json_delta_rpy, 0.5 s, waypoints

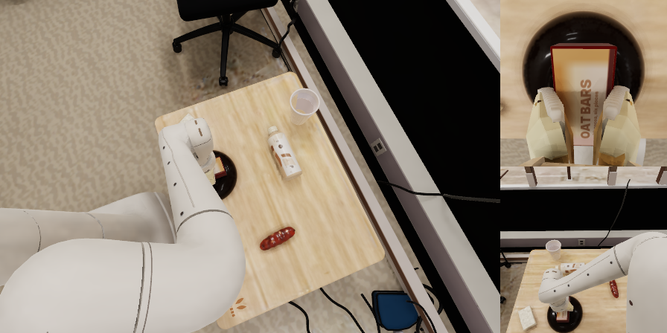R 383 86 78, 1 0 -100, -2 -100 0, 69. Camera 443 -161 911, 10 24 -97, 93 -38 0

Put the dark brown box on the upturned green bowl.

{"arm": {"position": {"x": -1.3, "y": 0.6, "z": -0.6}, "grip": 0.64}}
